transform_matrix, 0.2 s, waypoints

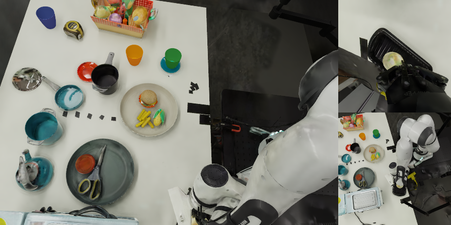R 311 246 39, -9 30 -95, 29 -91 -31, 3. Camera 548 233 963, -11 -38 -92, -99 -6 15
matrix: 0.954 0.286 -0.095 0.311 0.301 -0.907 0.295 0.246 -0.001 -0.310 -0.951 0.039; gripper: 0.003

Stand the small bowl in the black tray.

matrix: 0.954 0.284 -0.095 0.309 0.299 -0.908 0.294 0.244 -0.003 -0.309 -0.951 0.039; gripper: 0.000
